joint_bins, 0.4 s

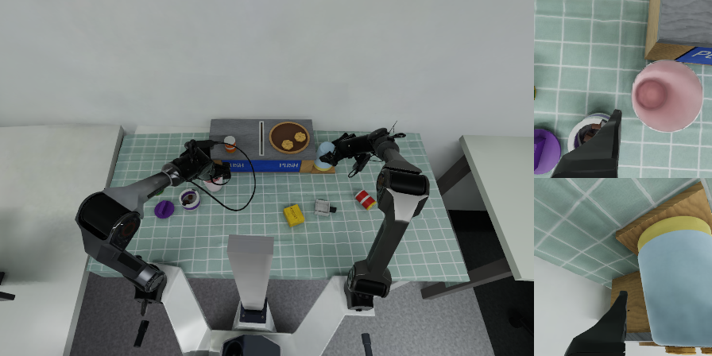R joints -8 116 -80 49 48 85, 468 -251 85, 39 51 -77, -81 59 -2, 80. L joints -28 92 -60 19 45 -49, 333 167 117, 39 4 -92, 12 -99 1, 93. Camera -162 -24 914, 52 0 -85, 3 -100 2

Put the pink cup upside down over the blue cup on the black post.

124 123 128 125 134 130 204 128 128 128 128 128 128 237
